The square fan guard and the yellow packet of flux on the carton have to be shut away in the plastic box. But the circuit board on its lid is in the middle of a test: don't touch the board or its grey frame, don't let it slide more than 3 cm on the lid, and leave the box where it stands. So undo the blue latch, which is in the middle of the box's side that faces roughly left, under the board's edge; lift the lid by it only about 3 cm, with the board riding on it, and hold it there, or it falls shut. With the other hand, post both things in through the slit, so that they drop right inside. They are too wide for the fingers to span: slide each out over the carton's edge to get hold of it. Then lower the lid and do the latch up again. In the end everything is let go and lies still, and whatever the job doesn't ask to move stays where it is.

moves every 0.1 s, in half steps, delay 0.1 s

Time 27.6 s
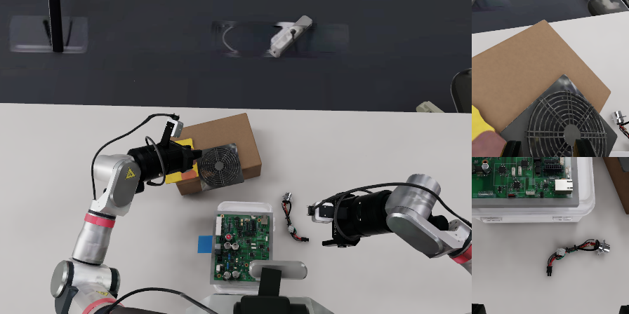C569 R547747303450586506506497600088e623698253 L463765357566560544574455450032e409734267

L473504492494496487500
L471504493495496486500
L474504494497496488500
L475504493494496487500
L476506490494496487500
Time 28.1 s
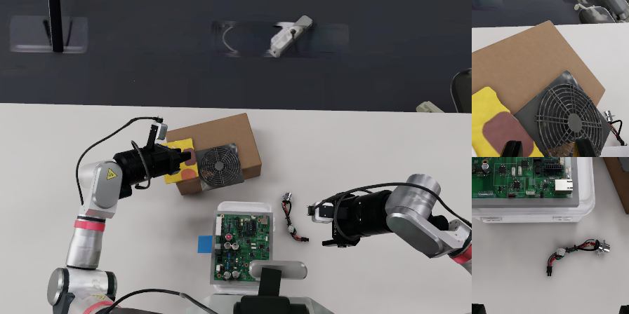C569 R547747303450586506506497600088e623698253 L457765355572554543569445454032e408735264

L474506491494494487500
L477506491494496487500
L478508493495496486500
L475510493495494486500
L474510491493494486500
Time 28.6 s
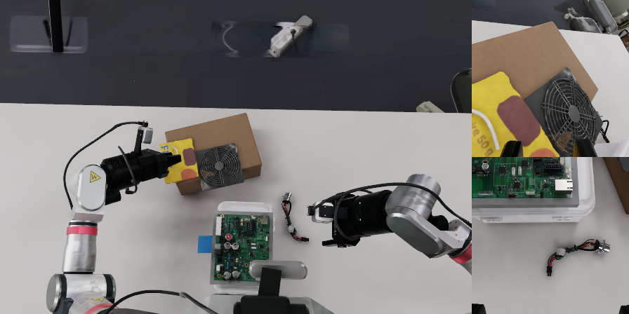C569 R547747303450586506506497600088e623698253 L450767353576547544564435459032e407735262

L477508491494494487500
L480508492495494486500
L479510490494494485500
L477512491493492486500
L478512493494492487500
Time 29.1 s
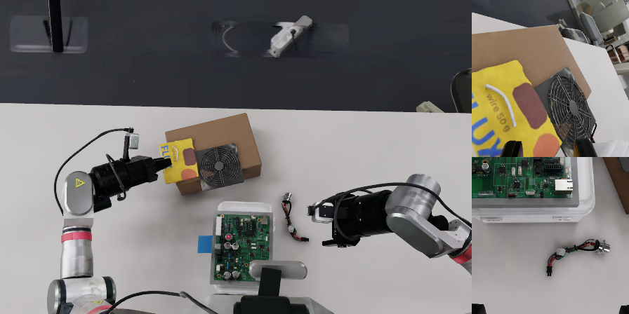C569 R547747303450586506506497600088e623698253 L444768351579540546557425466032e407736260

L480512492494492485500
L477514491493490483500
L477516491492490481500
L483512492494492485500
L484512494494490485500e494500492
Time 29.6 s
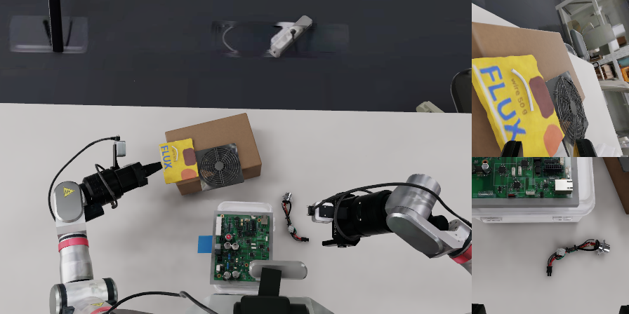C569 R547747303450586506506497600088e623698253 L438771349581531550548416475032e408738258

L483514492492488481500e495500489
L479522490491488484500
L488514493495492489500
L492512496495490486500
L491512497495486482500
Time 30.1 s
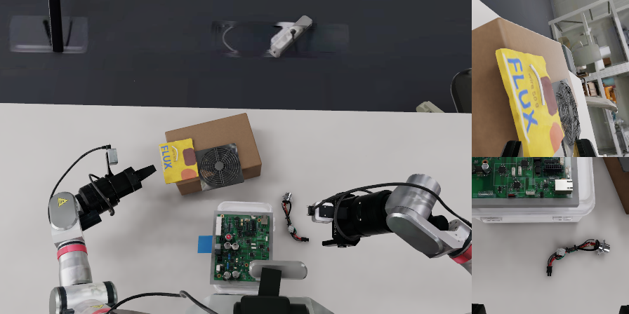C569 R547747303450586506506497600088e623698253 L434774347580522556538409483032e408739257

L491516494493486483500
L495512496495492489500
L497512499497490488500
L498512501496486483500
L499516498494486485500
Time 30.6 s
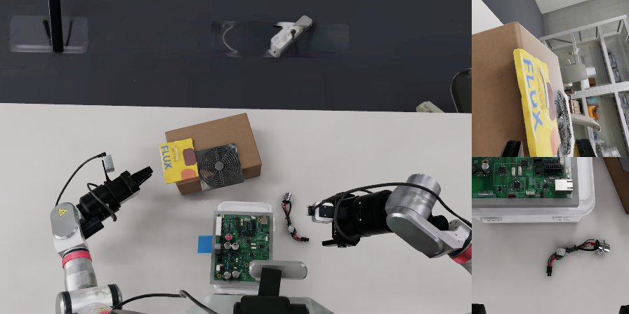C569 R547747303450586506506497600088e623698253 L432777347576514564526404490032e411741255

L498512497497490488500
L502510499497490488500
L506510501497490488500
L506510501497490488500e507508488
L503508501498490489500e505506487
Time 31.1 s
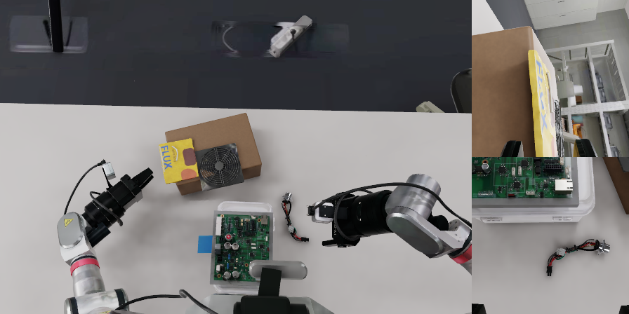C569 R547747303450586506506497600088e623698253 L432779347570508571515401495032e414744252

L503510498497492492500
L504506499498494494500
L506504501498494494500
L507504503498494494500
L507506503498494494500
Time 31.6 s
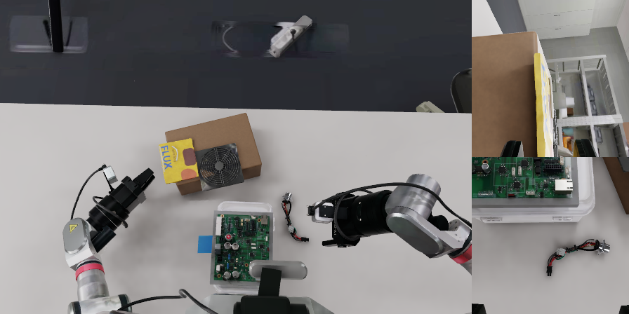C569 R547747303450586506506497600088e623698253 L432780347566505575509400498032e416746250

L506504501500494493500
L506504501499494491500
L507506503497494492500
L507506503498492494500
L507504500498492494500
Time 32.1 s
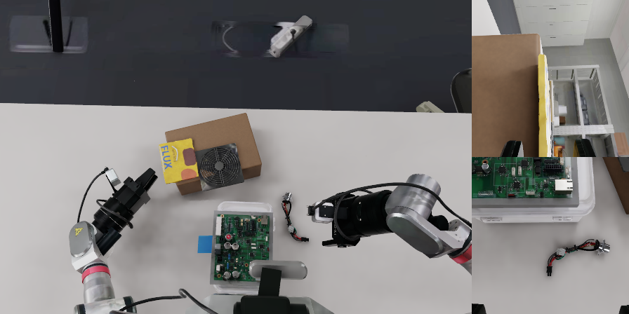C569 R547747303450586506506497600088e623698253 L434781347562501578503400499032e418747248

L506504501498496494500
L503504501
hold
hold
hold
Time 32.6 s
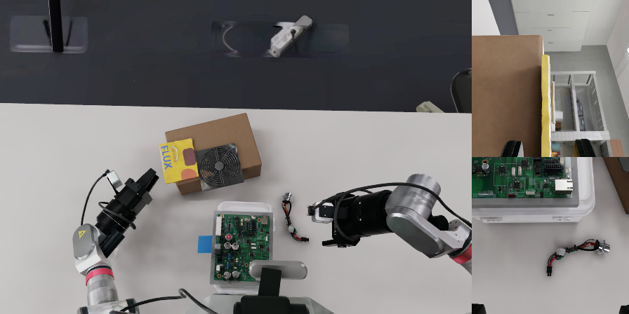C569 R547747303450586506506497600088e623699254 L434782347560500580500400500032e420748247

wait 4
R497502502e498504504
R486502507498500504500e492514513
R470502516494502509500e485526525
R450502522493500515500e476536539
R430504526491498516500e463544552
R412504524490494517500e450546566
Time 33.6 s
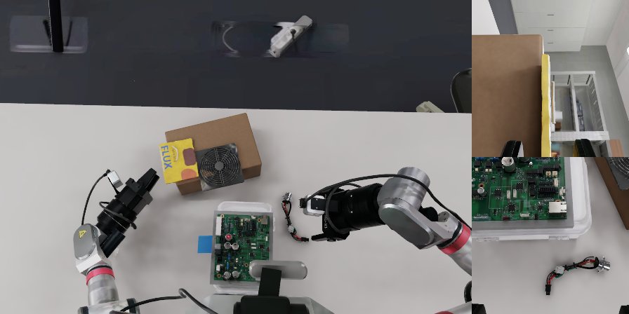C569 R539747307444582503506501600088e618704261 L434782347560500580500400500032e420748247

R393502520489488515500e435542579
R376502510485484510500e417534591
R361502499486478505500e399520596
R356504485491472497500e384504596
R356508470495468489500e371486591
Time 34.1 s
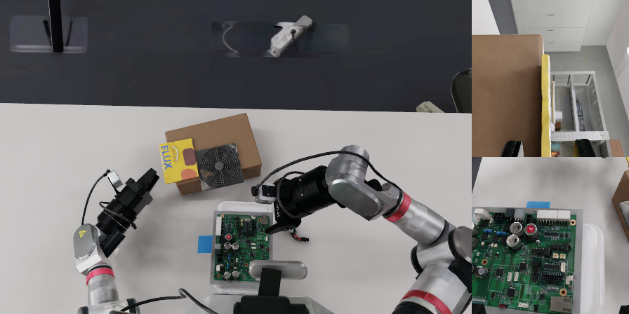C569 R508748309437576485492513599088e598712281 L434782347560500580500400500032e420748247

R362512459499466481500e360470579
R380518452504466473500e354454563
R398524451512466468500e355442546
R419530456518470463500e358436527
R437532465524474461500e366434510
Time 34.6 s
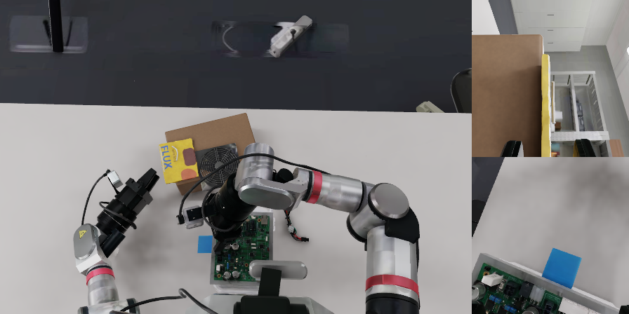C569 R476753298462588472467515593088e562703298 L434782347560500580500400500032e420748247

R456532479530478462500e377438494
R471528493532482466500e394444483
R481522504530486470500e411452476
R490514510527490476500e430462475
R495508511522494483500e450474481
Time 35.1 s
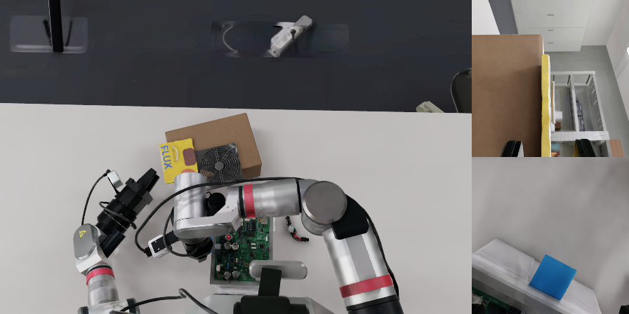C569 R466760294495600493454504589088e534689297 L434782347560500580500400500032e420748247

R498506508514496488500e471486486
R501502504507498495500e488494493
hold
hold
hold
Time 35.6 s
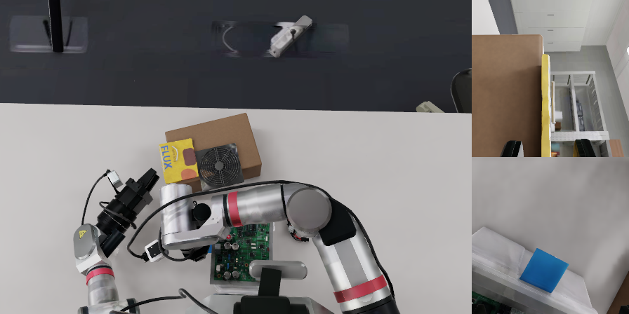C569 R466761295501600501452500588088e528686294 L434782347560500580500400500032e420748247

hold
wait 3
R500512500500508500471
R501524502499514498471
R502528499499512498484
R502528499500514500500
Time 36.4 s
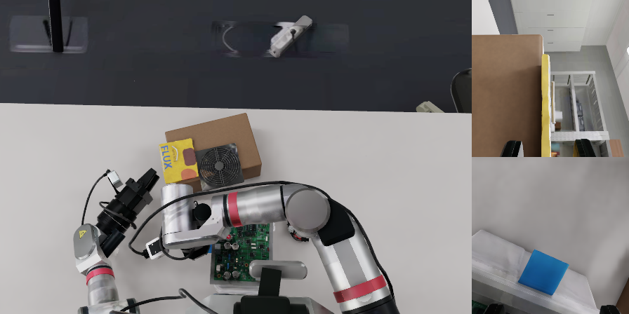C569 R466763296502600501458500591062e528687294 L434782347560500580500400500032e420748247

R502528499499516498500e492502496
R502526499499516498500e489500495
R502524499502516499500
R501528497499518498500
R501528497499516498500
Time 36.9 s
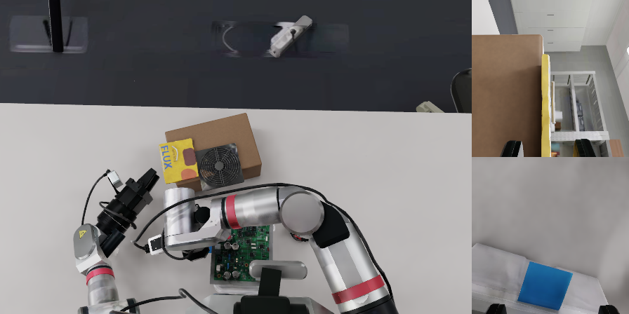C569 R467770296503600501472500596061e526689293 L434782347560500580500400500032e420748247

R502528499499518498500
R502528499499522498500
R502526499500520500500
R501526497502522499500
R501530497501526497500
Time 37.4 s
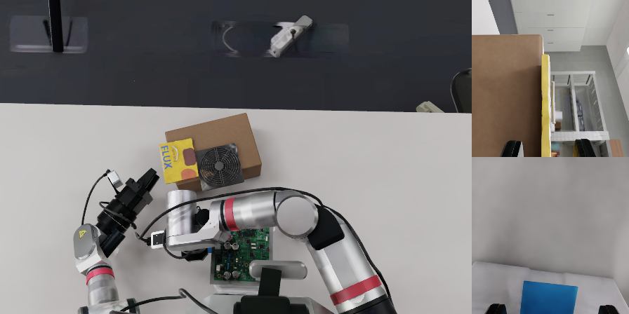C569 R467777296504600501491500600061e525693292 L434782347560500580500400500032e420748247

R501524497499520498500
R501524497499510498500
R499526498
R501518497
R501512497
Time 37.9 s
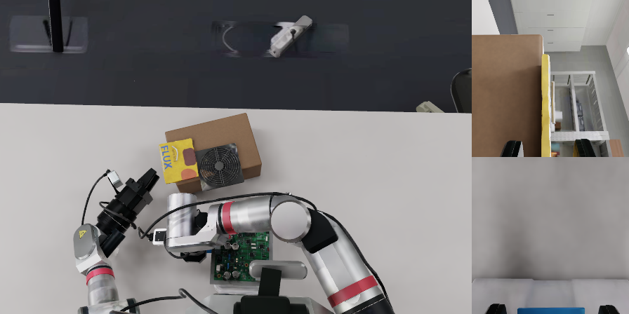C569 R468783296506600500503500600061e524697291 L434782347560500580500400500032e420748247

R499512498
R498512497
R498512497e502514499
R498508497498500501473e500504500
R498502497500500500473
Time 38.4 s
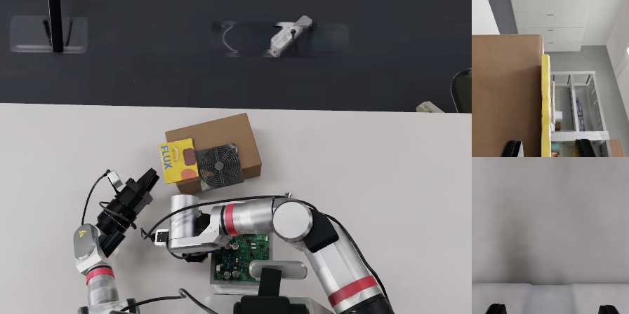C569 R468786296505600500503500600055e525700291 L434782347560500580500400500032e420748247

R499500498500498500484
R497500499500498500487
R497500499500500500487
R499500498500500500487
R499496498
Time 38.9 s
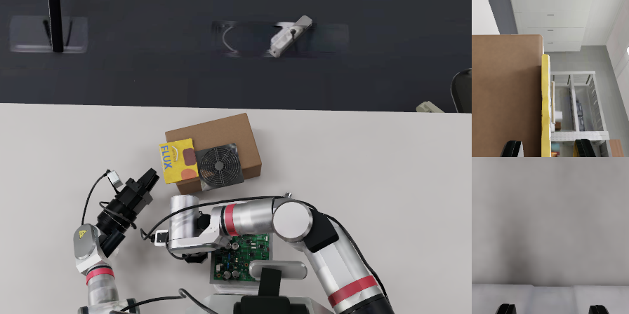C569 R468786296505600500503500600048e525701291 L434782347560500580500400500032e420748247

R497494499499500503490
R497484499500500507490
R500476500499500513490e526470521
R500472500500500514490e535468522
R501472502501500516490
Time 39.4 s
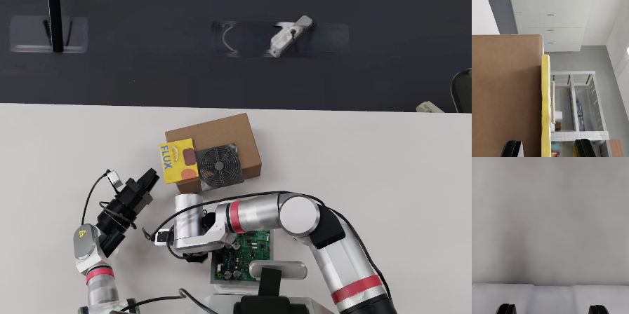C569 R468783296499600500503500600048e529698293 L434782347560500580500400500032e420748247

R503472501500500514490
R503472501500500514490
R503478501501500512490
R501484502500500507490
R501492502
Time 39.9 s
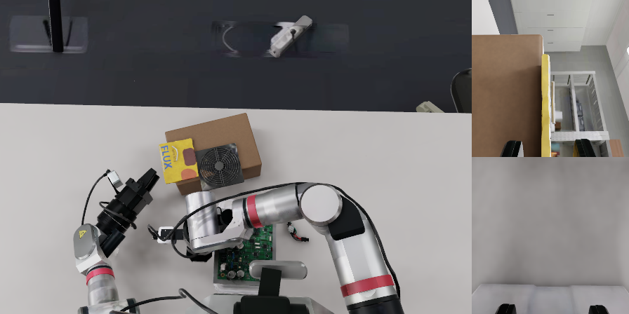C569 R468777296487599500502500600048e537694297 L434782347560500580500400500032e420748247

R501496502
hold
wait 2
L505500507
L508500512500498500500
L509502513
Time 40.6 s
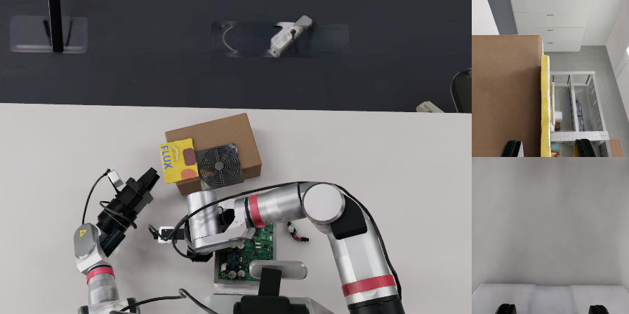C569 R469776296486599500502500600048e538693298 L435782348560500580500400500032e420748248

L511502512500496500500
L510502515
L512500514
L511500516
L511500516
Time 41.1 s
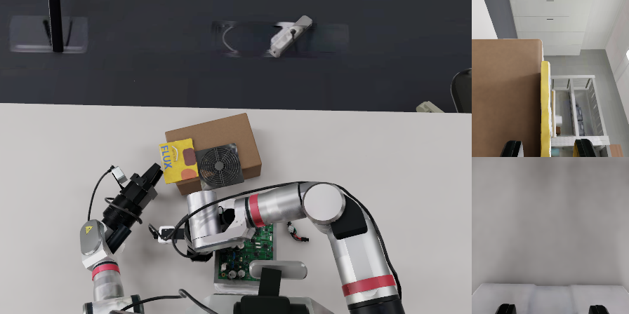C569 R469776296486599500502500600048e538693298 L437782352558500582500400500032e422749250

L510500515
L510502515
L507502510
L502500503500500500467
L500502500500500500467
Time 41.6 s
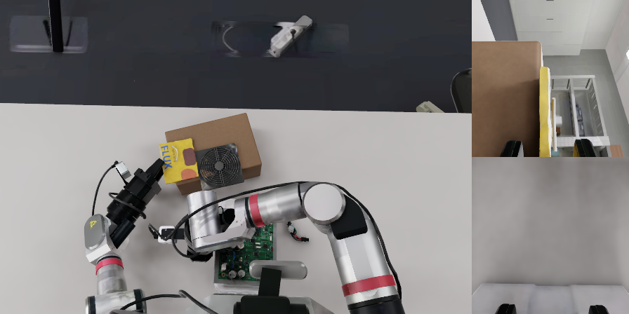C569 R469776296486599500502500600048e538693298 L440782355558500581500400500025e423749253

L500502500500500500482
L500500500500500500494
L500500500500500500495
L500500500500500500495
L500486500498500504495
L500470500497500507495
L501464497501502509495
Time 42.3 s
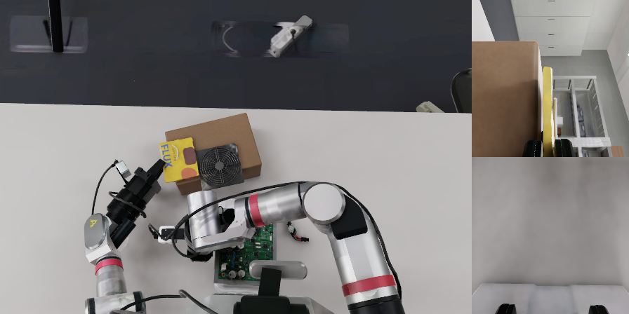C569 R469776296486599500502500600048e538693298 L440780355558501582501400501006e423749251

L498466497501502509495
L496482498
L497496499
L499502498
hold
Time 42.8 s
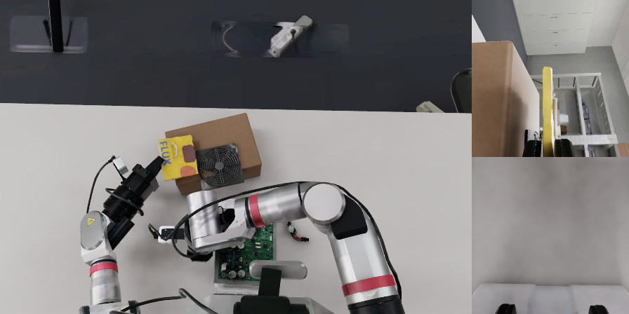C569 R469776296486599500502500600048e538693298 L440775355559503581505400500006e420748246

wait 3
L499502496e495498493
L500502478502504503495e485496486
L499504457505510507495e474492472
L500508437506516508495e462486463
L503512416506518508495e453478452
L503514398505520507495e449470443
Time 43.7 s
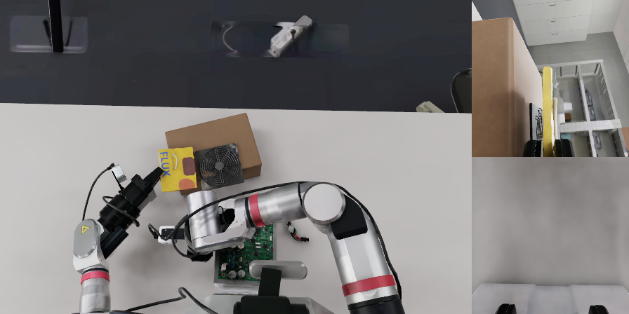C569 R469776296486599500502500600048e538693298 L440775345565503576510401495006e414746240

L503518384503522505495e447462440
L502516375501520502495e447454440
L498514370496516498495e447448440
L494512371495512496495e452442443
L491508378494506495495e456440450
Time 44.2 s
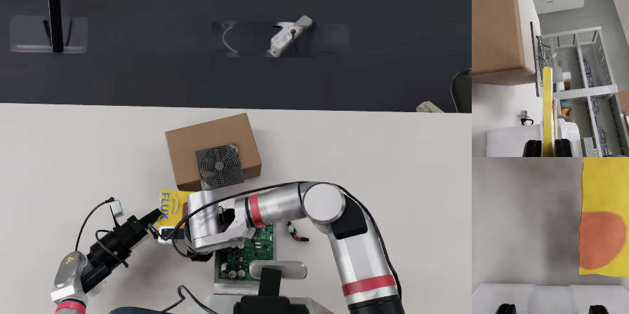C569 R469776296486599500502500600048e538693298 L440778314576502565510401491006e400735225

L486506388490502492495e463442457
L484502402488498493495e469446465
L482500420491496497495e476452473
L486500441493496497495e483464482
L492500467494498499495e492480491
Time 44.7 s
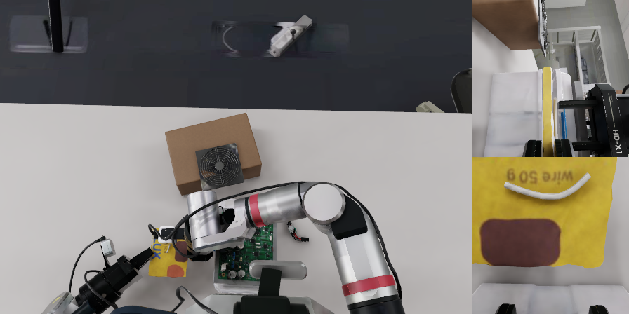C569 R469776296486599500502500600048e538693298 L436779289576503565506400498006e392721216

L498500487e496492498
hold
hold
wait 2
L510504500
L520512501
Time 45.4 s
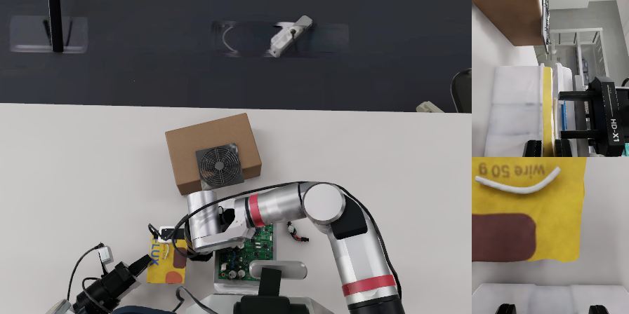C569 R469776296486599500502500600048e538693298 L436779286576504565506400500006e391719215

L526514499
L526508499
L529502500
L530500498
L521500498
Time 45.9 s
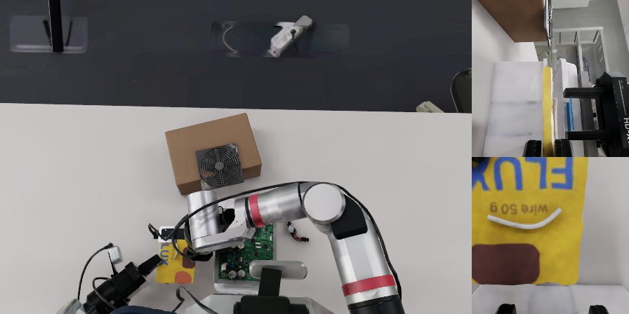C569 R469776296486599500502500600048e538693298 L442781286576504565506400500006e392721214

L519500496
L525500497
L529500497
L519502499
L521502498
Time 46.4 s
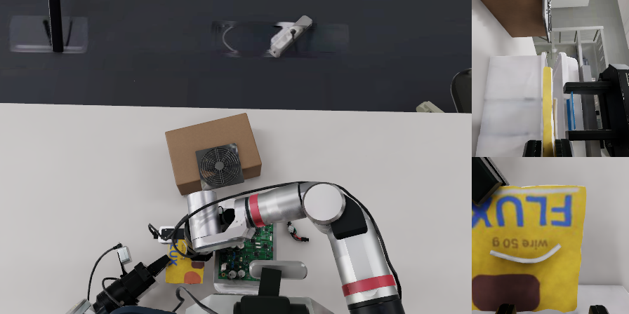C569 R469776296486599500502500600048e538693298 L448781286576504565506400500006e394722213

L526500499
L530498498
L518500498
L519500496
L525502497
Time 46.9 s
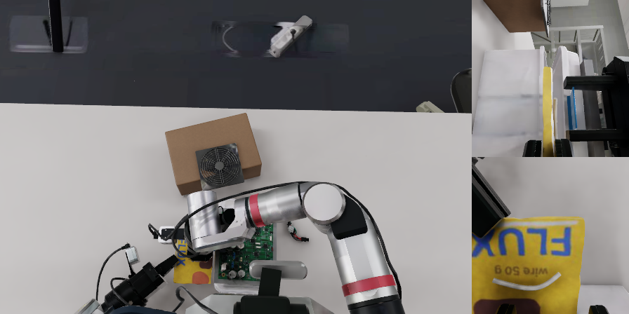C569 R469776296486599500502500600048e538693298 L453781286576504565506400500006e395724212

L530500498
L519500499
L521500498
L526502499
L530500498
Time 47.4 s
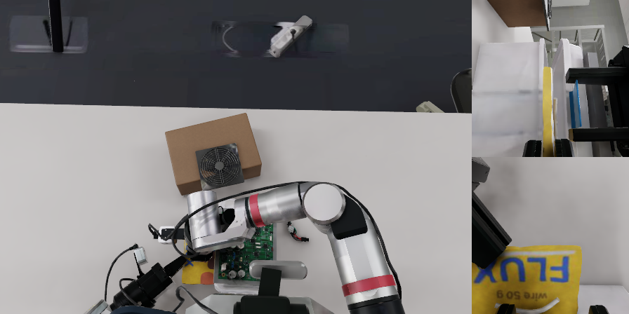C569 R469776296486599500502500600048e538693298 L459781285576505565506400500006e396725211

L530498498
L529500500
L529500500
L529500500
L532498500
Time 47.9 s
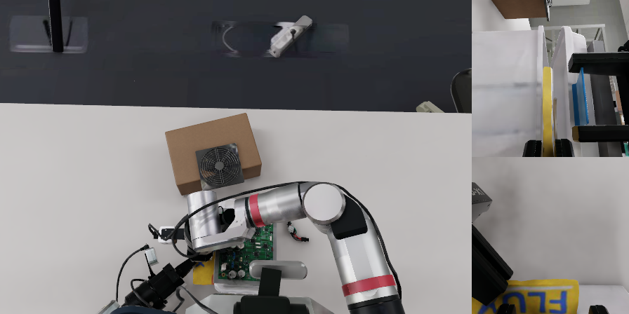C569 R469776296486599500502500600048e538693298 L467781285576505565506400500006e399727210

L532498500
L529498500
L522500500
L517500500
L516500501
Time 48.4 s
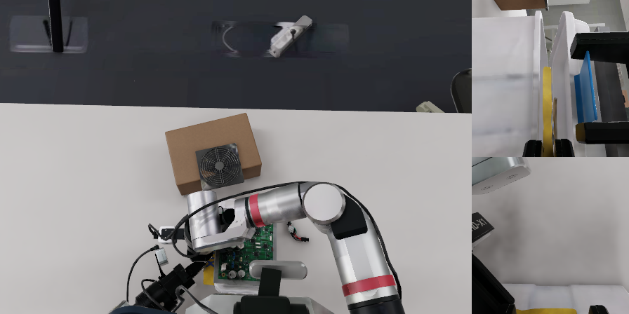C569 R469776296486599500502500600048e538693298 L473781285576505565506400500006e401730209

L516498501
L510498500
L504498499
L503504501502500499514
L503508501502500499507
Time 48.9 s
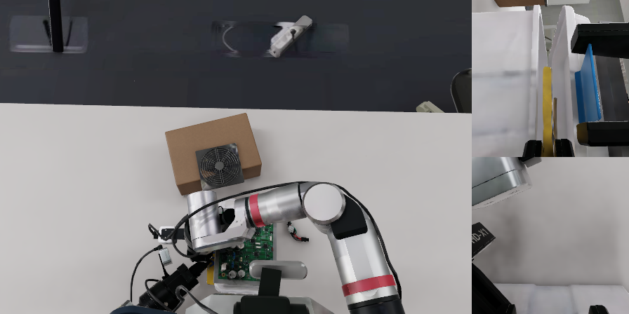C569 R469776296486599500502500600048e538693298 L475781285576504565506400500007e402731209

L502508499
L500506500
L500506500
L500506500
L502504499498500501506
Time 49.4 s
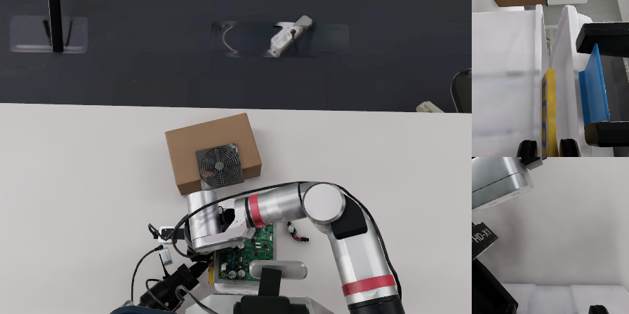C569 R469776296486599500502500600048e538693298 L475782285576503565505400499013e403732209

L502504499498500501506
hold
hold
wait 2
L488500501
L476500500
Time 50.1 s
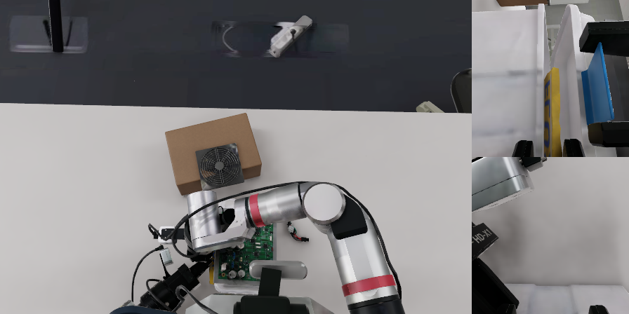C569 R469776296486599500502500600048e538693298 L475783285576504565505400500018e403731209

L468502503
L470502502
L472500498
L474500494
L475500493
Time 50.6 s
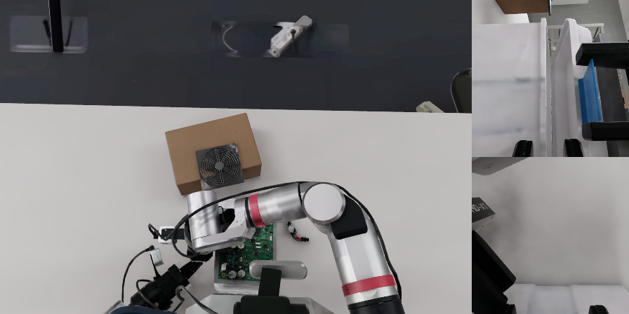C569 R469776296486599500502500600048e538693298 L468783285576504565505400500018e400729210

L478500493
L479500495
L486500497
L488500496
L487498495
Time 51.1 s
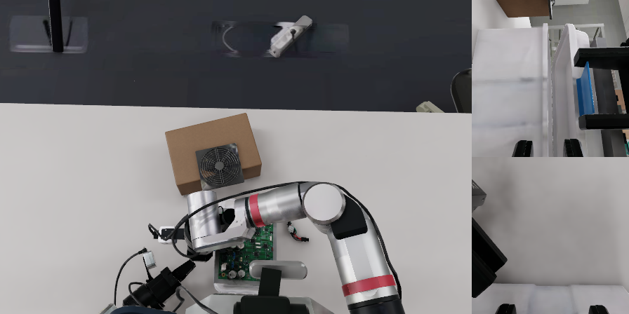C569 R469776296486599500502500600048e538693298 L464783283576504565505400500018e399727209

L485500496
L486500497
L488500496
L488500496
L489500498
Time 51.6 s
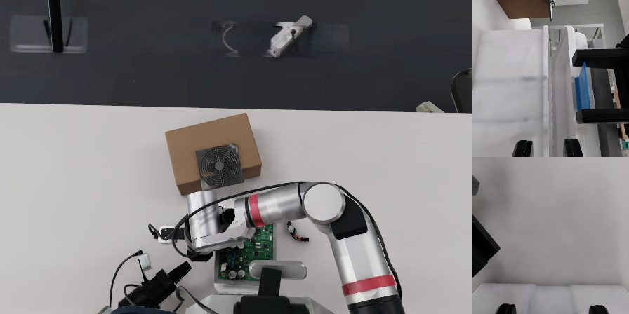C569 R469776296486599500502500600048e538693298 L461783282576504565505400500018e398726209

L491498497
L493498497
L488488501
L479478502
L487484502
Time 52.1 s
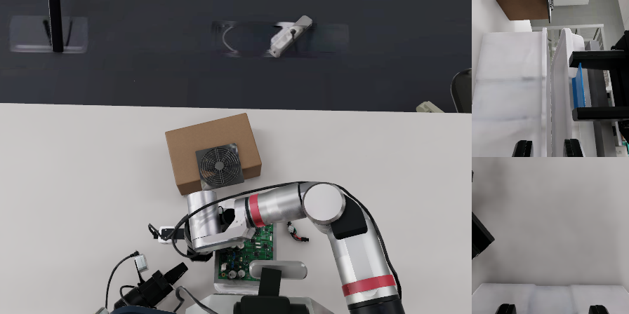C569 R469776296486599500502500600048e538693298 L458782281576504565505400500018e397725209

L496494501
hold
hold
L499500513e502508506
L498508543504504499500e509526523
L499518583507506500500e518552551
